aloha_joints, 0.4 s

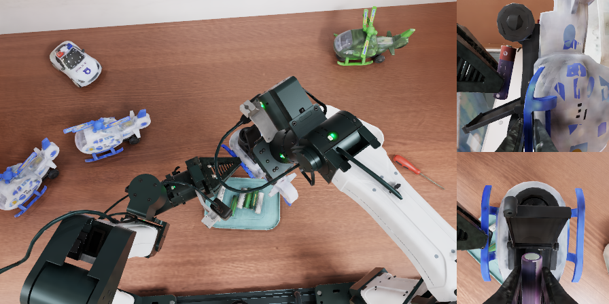R joints 31 86 81 -62 -5 -3, 287 -51 221, 29 27 -92, 60 -80 -5, 13. L joints -22 98 17 83 47 88, 274 8 182, 36 -93 3, 2 -3 -100, 6. Camera 54 33 900, 32 -2 -95, -6 -100 0
[-0.375, 1.702, 0.301, 1.453, 0.825, 1.544, 0.06, 0.545, 1.502, 1.415, -1.078, -0.084, -0.060, 0.14]

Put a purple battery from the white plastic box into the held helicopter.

[-0.375, 1.702, 0.301, 1.453, 0.825, 1.544, 0.00, 0.530, 1.507, 1.372, -1.059, -0.106, -0.067, 0.09]
